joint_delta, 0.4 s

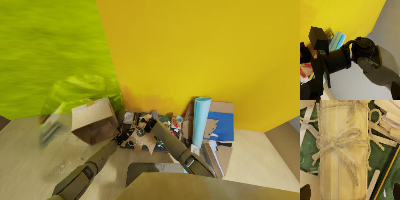R joints -13 -2 39 61 27 -41 31, 507 77 94, 23 26 -94, 87 -48 8, 89. L joints 6 30 -43 -44 86 3 91, 422 218 203, 45 -81 38, -57 7 82, 89. Torso joints -523. Base. Camera 157 61 1033, 60 0 -80, 1 -100 1

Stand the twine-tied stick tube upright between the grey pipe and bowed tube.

R487523493420494553469501
